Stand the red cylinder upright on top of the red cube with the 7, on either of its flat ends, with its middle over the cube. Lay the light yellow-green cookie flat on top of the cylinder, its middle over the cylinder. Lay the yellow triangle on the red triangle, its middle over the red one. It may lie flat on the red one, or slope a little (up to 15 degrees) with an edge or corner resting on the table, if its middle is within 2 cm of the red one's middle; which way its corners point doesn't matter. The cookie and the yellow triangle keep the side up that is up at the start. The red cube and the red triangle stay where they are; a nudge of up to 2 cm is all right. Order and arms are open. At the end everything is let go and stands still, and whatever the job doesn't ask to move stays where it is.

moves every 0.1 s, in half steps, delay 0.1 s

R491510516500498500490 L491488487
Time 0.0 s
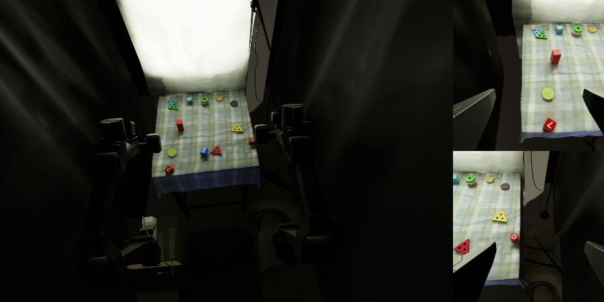C558 R541667380496564577600498507087 L415667370493563577600501509087

R482520531497498499490 L484474472500496500500
R463540556492494498500 L473452453500492500500
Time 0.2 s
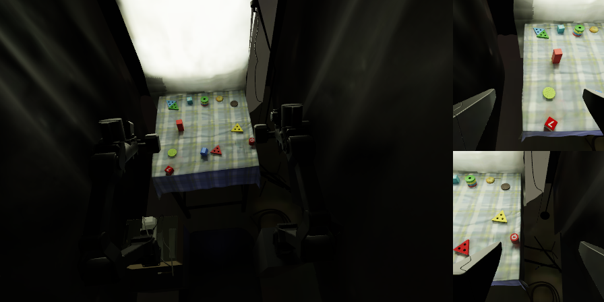C558 R539669382495565576600498508076 L413665367492563577600501510087

R451556574489490498500 L467440440500490500500
R443572588486484497500 L462436436503490501500
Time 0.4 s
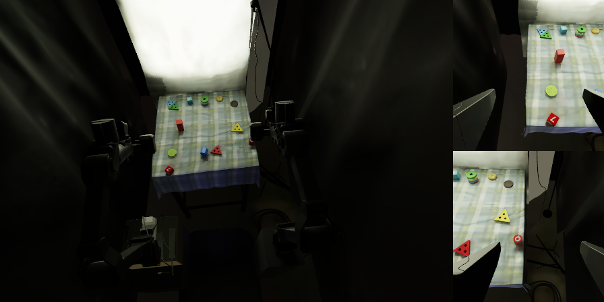C558 R535673387494567574599498510077 L410661363490564577599501513087

R441578592485482496500 L466440438503490501500
R440586590482480495500 L475454454500494500500
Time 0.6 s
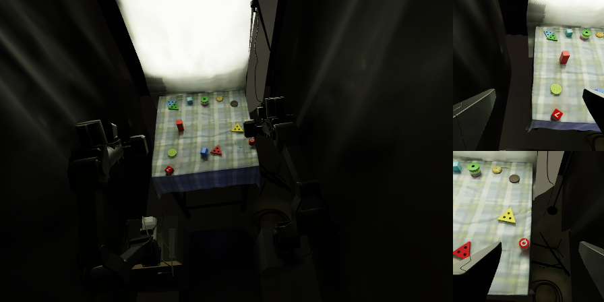C558 R528683399490572569598497517076 L405653355486563577598501518087

R439588589479478494500 L483470471
R442590586481478496500 L494484487
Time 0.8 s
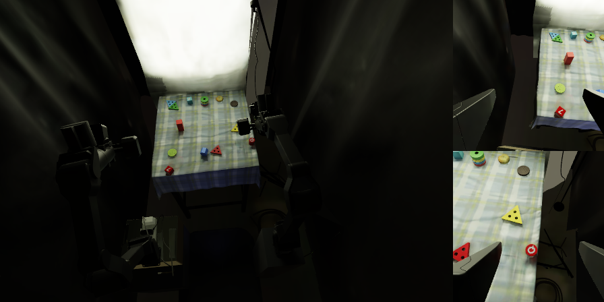C558 R522693407486577563597497525076 L403650352485563576598500519087

R447592586482478495500 L499494496
R449598582482480495500
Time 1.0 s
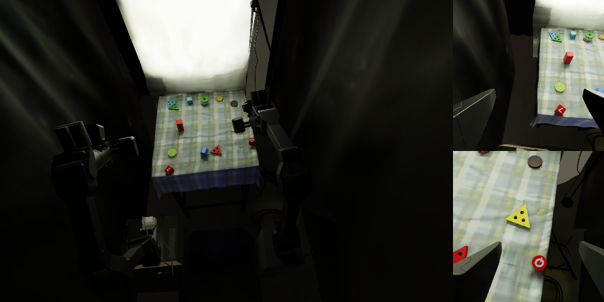C558 R517702416483581556595498532076 L403649352485563576598501518087

R447598579485482496500
R455588566489488498500
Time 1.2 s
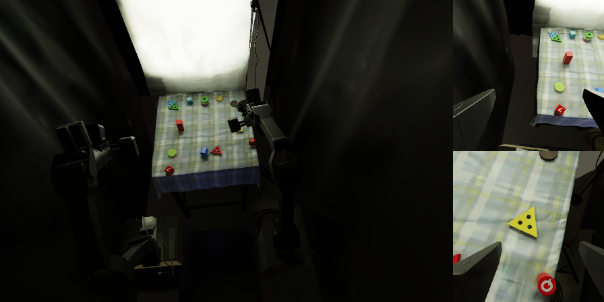C558 R513710422481584551593498537076 L403649351485563576598501518087

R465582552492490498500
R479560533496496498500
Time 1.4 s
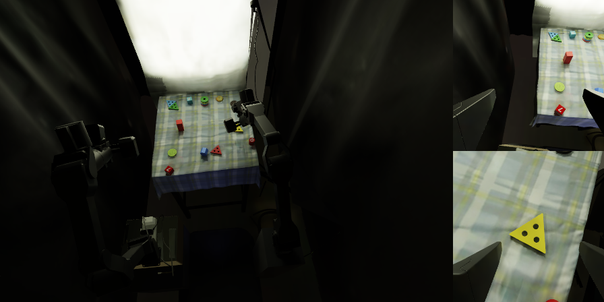C558 R508721429479586546591500542076 L403649351485563576598501518087

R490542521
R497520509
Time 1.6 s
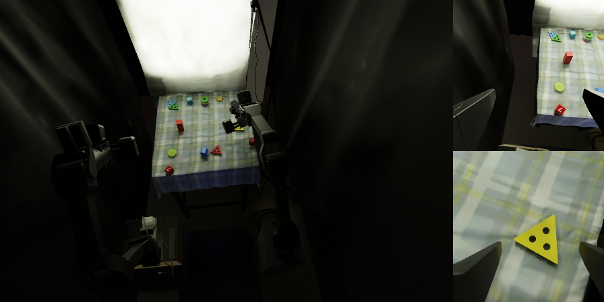C558 R507726431480587546591499542076 L403649351485563576598501518087

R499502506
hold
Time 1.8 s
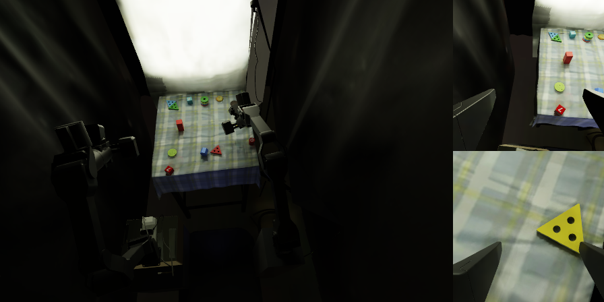C558 R506727431480587546591499542076 L403649351485563576598501518087

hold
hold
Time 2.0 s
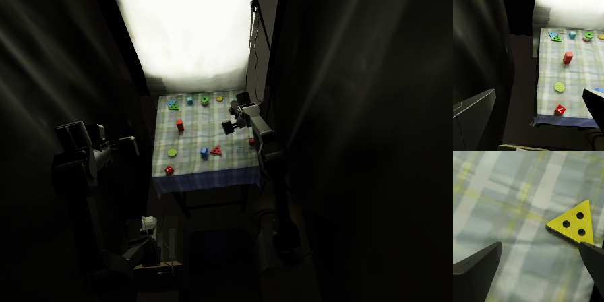C558 R506727431480587546591499542076 L403649351485563576598501518087

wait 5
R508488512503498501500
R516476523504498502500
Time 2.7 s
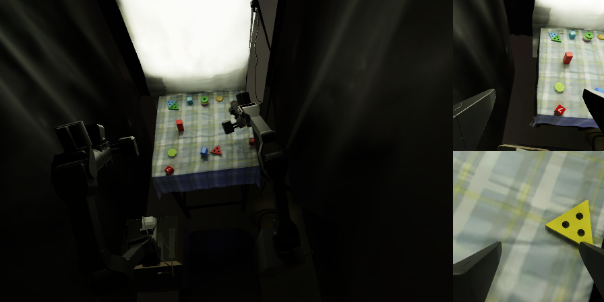C558 R507726432480586546591499542076 L403649351485563576598501518087

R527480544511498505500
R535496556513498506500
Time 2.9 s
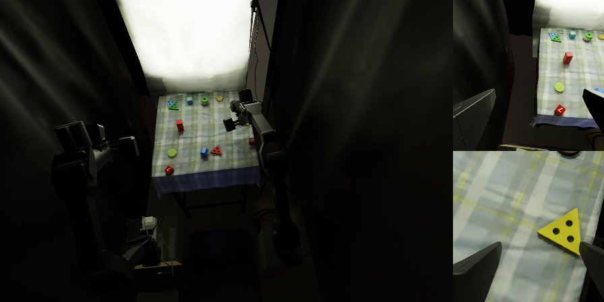C558 R509723436478584549590499543076 L403649351485563576598501518087

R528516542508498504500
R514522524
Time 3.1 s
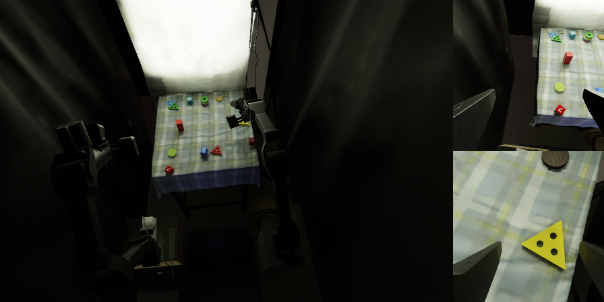C558 R512724440477583551590499543076 L403649351485563576598501518087

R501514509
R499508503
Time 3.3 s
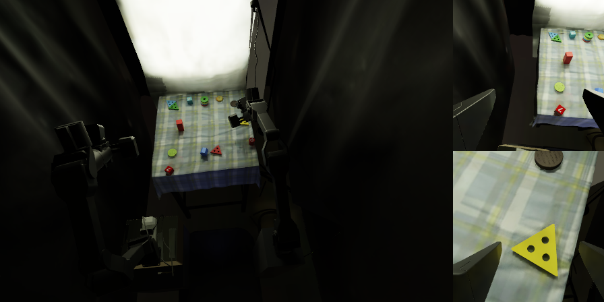C558 R513727442476582552590499543076 L403649351485563576598501518087

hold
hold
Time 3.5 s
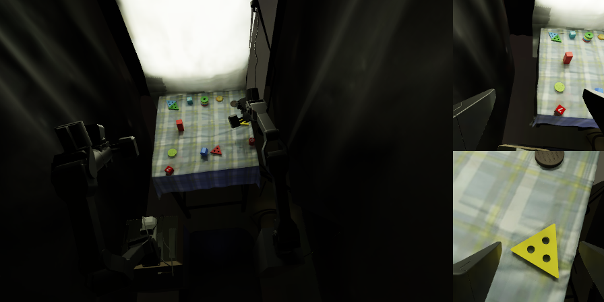C558 R513727442476582552590499543076 L403649351485563576598501518087

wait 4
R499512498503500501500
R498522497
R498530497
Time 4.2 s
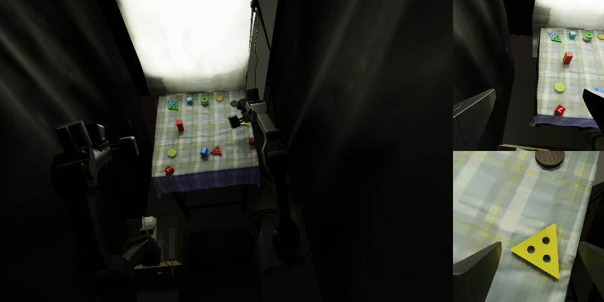C558 R513729442475581553590499543076 L403649351485563576598501518087

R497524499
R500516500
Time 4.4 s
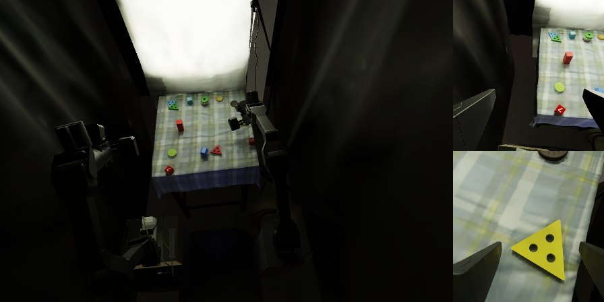C558 R512731442475581553590499544076 L403649351485563576598501518087

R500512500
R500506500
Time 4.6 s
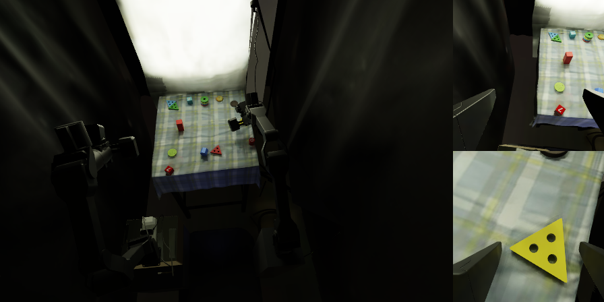C558 R512732442475581553590499544076 L403649351485563576598501518087

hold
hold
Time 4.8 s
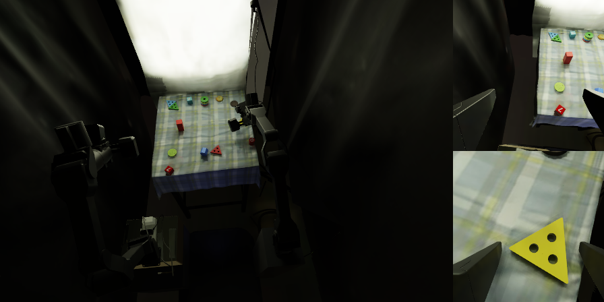C558 R512733442475581553590499544076 L403649351485563576598501518087

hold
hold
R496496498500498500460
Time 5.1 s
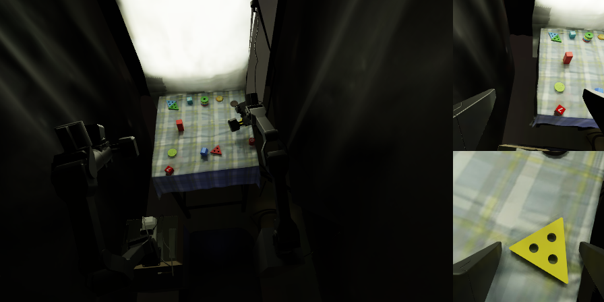C558 R512733442475581553590499544076 L403649351485563576598501518087

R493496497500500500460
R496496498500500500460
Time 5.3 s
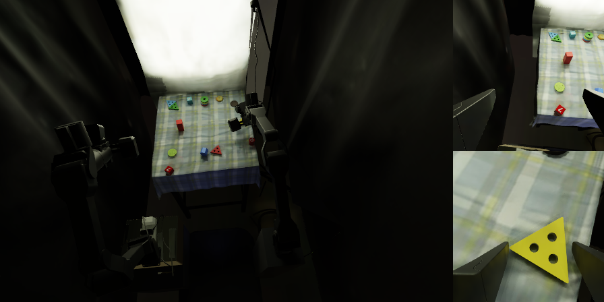C558 R512733441475581552590499544050 L403649351485563576598501518087

R496500498500500500460
R500500500500500500460
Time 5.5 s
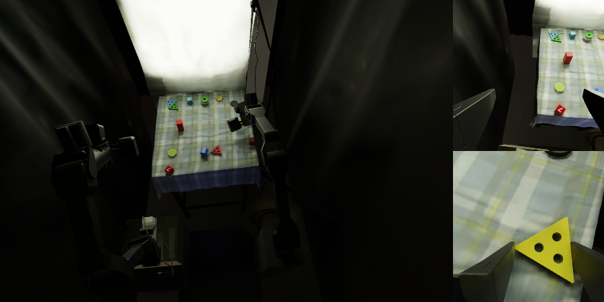C558 R511732441475581553590499544050 L403649351485563576598501518087

R502500499500500500460
R498480494
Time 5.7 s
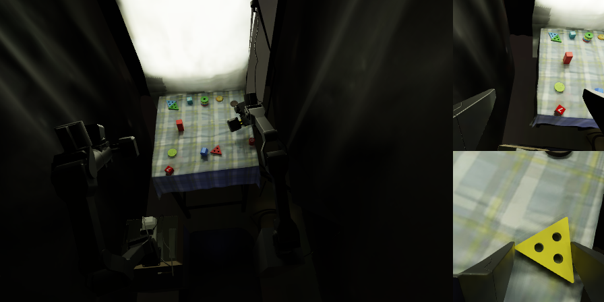C558 R511732441475581553590499544050 L403649351485563576598501518087

R497462488500498500490
R480452451500478500490
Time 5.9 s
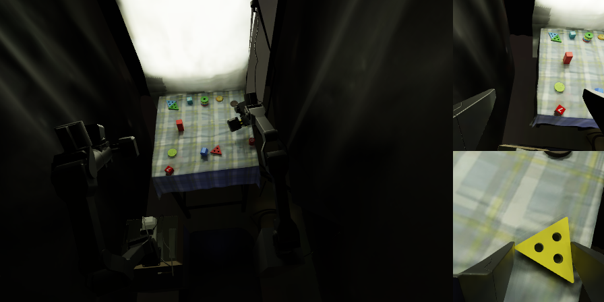C558 R511729440475581552590499544050 L403649351485563576598501518087

R463454419499458498490
R450474392499442498490
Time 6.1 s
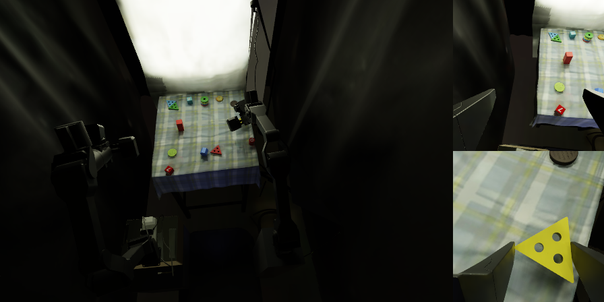C558 R509725435471581550586499551050 L403649351485563576598501518087

R446486382501434497490
R450502392499444498490
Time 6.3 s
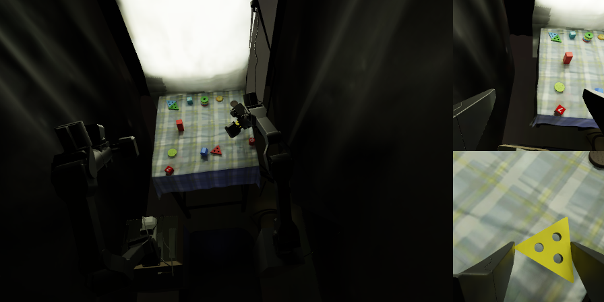C558 R502722421459582540569499573050 L403649351485563576598501518087

R457508406499456498490
R472512437500478500490
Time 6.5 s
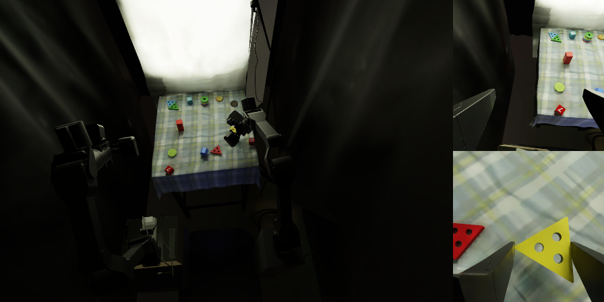C558 R498722411453582533556500583050 L403649351485563576598501518087

R483514461500490500490
R494508484
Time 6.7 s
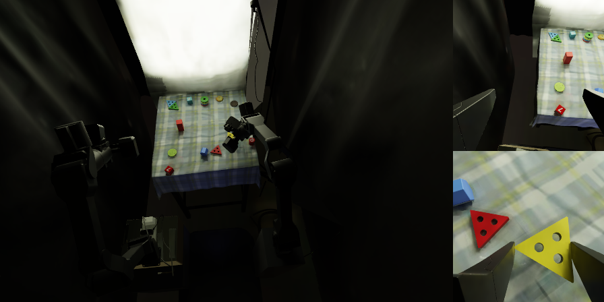C558 R496724407451582531552499585050 L403649351485563576598501518087

R499502496
hold
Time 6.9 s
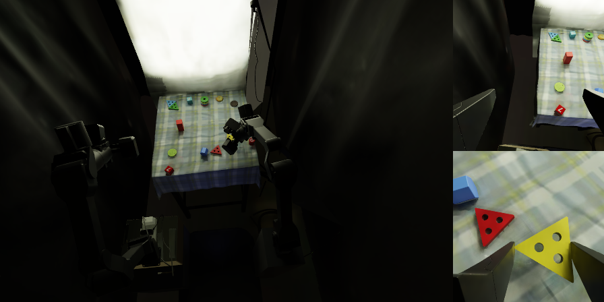C558 R496724406451582530552499585050 L403649351485563576598501518087

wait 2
R482500488
R463500477
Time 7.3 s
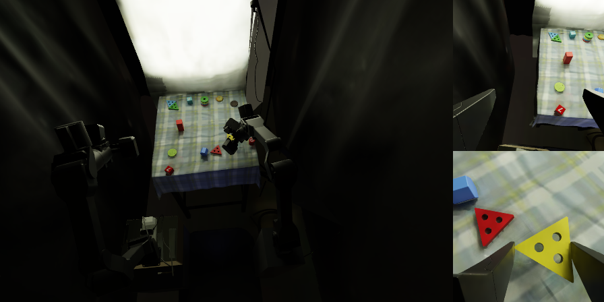C558 R495724406451582531552499585050 L403649351485563576598501518087

R450502468
R446502466
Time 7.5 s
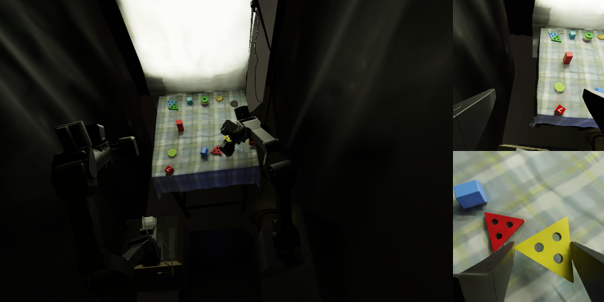C558 R491724403451582530552499586050 L403649351485563576598501518087

R452506467
R454508471
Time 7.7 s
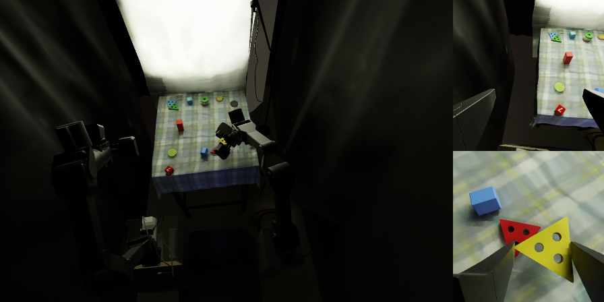C558 R486724400451582530552499586050 L403649351485563576598501518087

R463512477
R469516482
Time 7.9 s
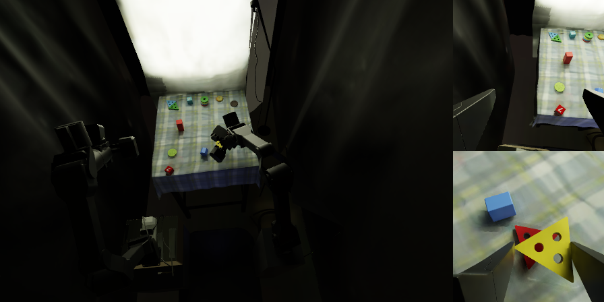C558 R481726396452582531552499586050 L403649351485563576598501518087

R482520488
R489520495
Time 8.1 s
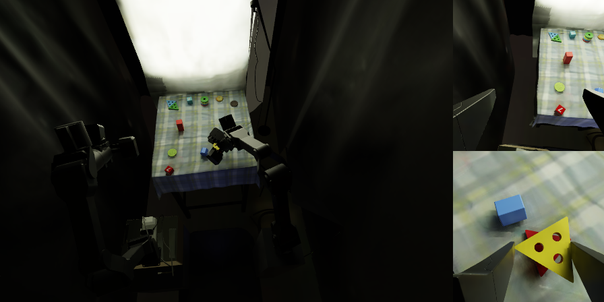C558 R478727395451582531552498586050 L403649351485563576598501518087

R499520498
R498514501
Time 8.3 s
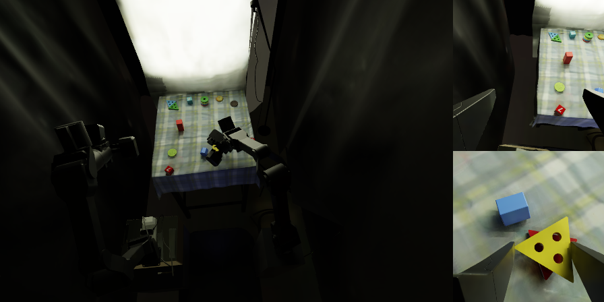C558 R478729395452582531552499585050 L403649351485563576598501518087

R500508500
hold
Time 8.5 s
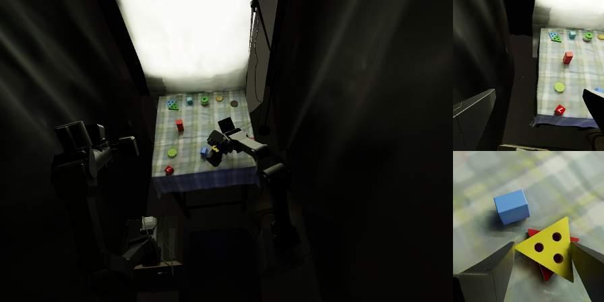C558 R478730395452582531552499585050 L403649351485563576598501518087

hold
hold
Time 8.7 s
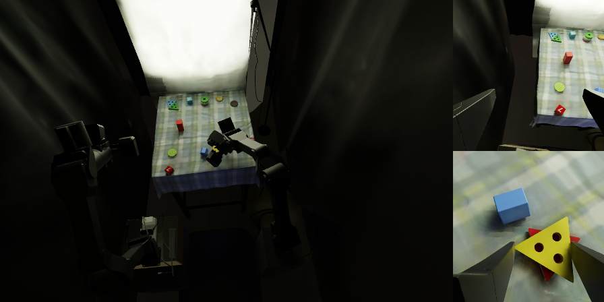C558 R478730395452582531552499585050 L403649351485563576598501518087

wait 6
R500500500500500500521
R500500500500500500521
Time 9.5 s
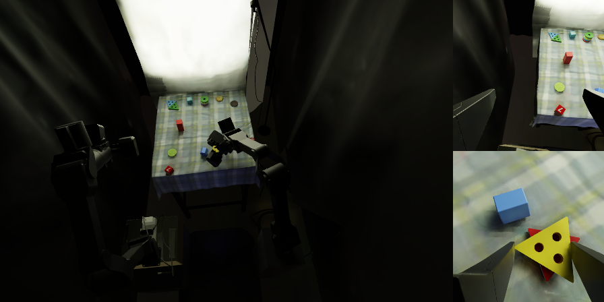C558 R478730395452582531552499585050 L403649351485563576598501518087

R503480501500500500520
R504462499
